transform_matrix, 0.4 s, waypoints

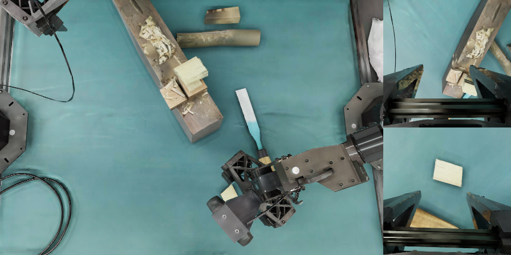R -151 -117 74, -15 19 -97, 77 64 1, 62. L 122 159 346, 8 9 -99, 78 -62 1, 62. Camera -148 1 797, 19 -1 -98, -2 -100 1
right matrix: -0.622 0.769 -0.147 -0.151 0.746 0.639 0.188 -0.117 0.239 0.007 -0.971 0.074; gripper: 0.062
left matrix: 0.617 0.782 0.084 0.122 0.777 -0.623 0.089 0.159 0.122 0.011 -0.992 0.346; gripper: 0.062

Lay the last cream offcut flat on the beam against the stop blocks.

right matrix: -0.568 0.811 -0.139 -0.158 0.782 0.585 0.217 -0.102 0.257 0.015 -0.966 0.064
left matrix: 0.616 0.783 0.082 0.123 0.777 -0.622 0.098 0.159 0.127 0.003 -0.992 0.344
